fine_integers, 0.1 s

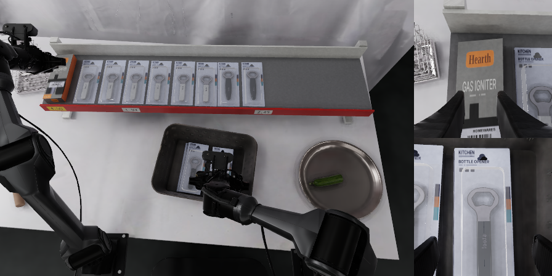R 227 -17 69, 46 -4 -89, -4 -100 2, 79. L 498 510 213, 55 1 -84, 4 -100 1, 27. Camera 1 -5 881, 40 4 -92, 7 -100 -1
22686,-1673,6871,30192,-573,7374,7932,49775,51009,21310,30097,737,8948,2683

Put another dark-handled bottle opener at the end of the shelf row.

23955,-1822,3157,30188,-761,7370,7892,49773,51016,21317,30101,738,8952,2654
